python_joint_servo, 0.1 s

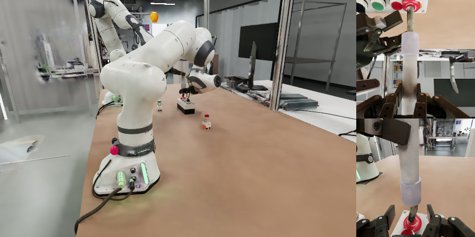R joints 29 61 33 -77 72 144 -125, 408 228 123, -27 90 -33, 96 29 1, 61. L joints -10 -19 -48 -159 105 134 30, 401 239 245, 95 2 -30, -2 100 0, 27. Camera -50 -1213 454, 26 91 -33, 96 -28 -1
right.servo_j([0.501, 1.056, 0.578, -1.338, 1.258, 2.506, -2.187])
right.gripper.move(0.061)
left.servo_j([-0.170, -0.335, -0.835, -2.780, 1.825, 2.334, 0.518])
left.gripper.move(0.027)

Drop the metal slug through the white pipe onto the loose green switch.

right.servo_j([0.558, 1.074, 0.536, -1.284, 1.208, 2.520, -2.103])
right.gripper.move(0.060)
left.servo_j([-0.171, -0.337, -0.834, -2.781, 1.823, 2.336, 0.520])
left.gripper.move(0.000)
